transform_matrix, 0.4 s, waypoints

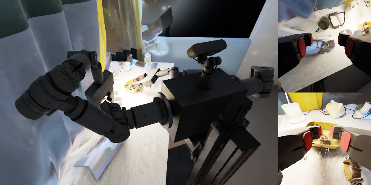R 703 114 59, 61 53 -59, 68 -73 5, 44. L 324 421 221, 31 -2 -95, 60 -78 21, 106. Camera -431 449 981, 71 -25 -66, -33 -94 0
right matrix: 0.405 0.680 0.611 0.703 0.430 -0.731 0.529 0.114 0.807 0.049 -0.589 0.059; gripper: 0.044
left matrix: 0.743 0.596 0.306 0.324 0.630 -0.776 -0.019 0.421 0.226 0.207 -0.952 0.221; gripper: 0.106

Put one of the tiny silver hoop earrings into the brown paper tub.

right matrix: 0.383 0.698 0.605 0.677 0.426 -0.715 0.554 0.097 0.819 0.046 -0.572 0.103; gripper: 0.060
